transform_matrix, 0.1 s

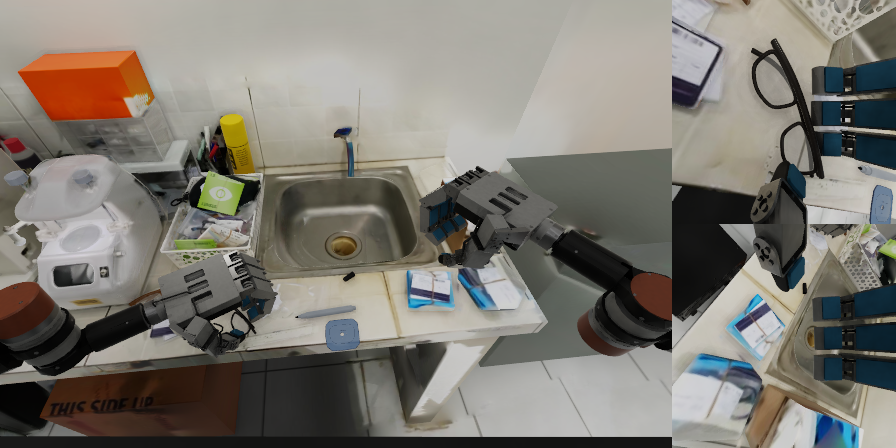R 510 -189 158, 1 19 -98, -99 -10 -3, 22, tips -99 -67 135, -92 -101 129, -68 -118 126, -41 -131 121. L 433 182 11, 9 -5 -99, 87 -48 11, 18, tips -99 71 132, -91 103 128, -62 113 122, -35 125 114. Base. Head 0 46. Camera 129 0 613, 70 0 -72, 0 -100 0
right matrix: 0.107 -0.994 0.007 0.510 -0.977 -0.104 0.187 -0.189 -0.186 -0.026 -0.982 0.158; gripper: 0.022; thumb: -0.099 -0.067 0.135; index: -0.092 -0.101 0.129; middle: -0.068 -0.118 0.126; ring: -0.041 -0.131 0.121
left matrix: 0.485 0.869 0.095 0.433 0.874 -0.483 -0.051 0.182 0.001 0.108 -0.994 0.011; gripper: 0.018; thumb: -0.099 0.071 0.132; index: -0.091 0.103 0.128; middle: -0.062 0.113 0.122; ring: -0.035 0.125 0.114
base: 0.000 0.000 0.000
head: 0.000 0.797

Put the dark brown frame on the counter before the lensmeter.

right gripper: 0.024; thumb: -0.099 -0.068 0.134; index: -0.092 -0.100 0.128; middle: -0.067 -0.117 0.126; ring: -0.040 -0.131 0.120
left matrix: 0.478 0.873 0.096 0.433 0.878 -0.476 -0.050 0.181 0.002 0.108 -0.994 0.015; gripper: 0.046; thumb: -0.100 0.064 0.136; index: -0.101 0.118 0.137; middle: -0.074 0.133 0.135; ring: -0.045 0.145 0.129
head: 0.000 0.794
